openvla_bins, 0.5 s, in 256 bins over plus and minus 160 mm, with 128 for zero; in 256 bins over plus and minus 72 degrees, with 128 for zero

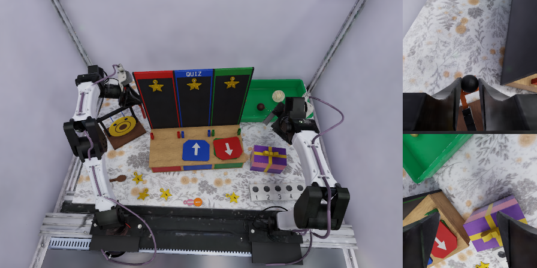R 303 -21 955, 15 -12 98, 77 63 -4, 85. L -277 -156 1046, 88 -2 48, 29 82 -49, 26. Camera 999, 1 -51 -86

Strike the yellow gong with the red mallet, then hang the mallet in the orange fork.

128 128 128 128 128 128 255 127 128 127 128 128 128 0
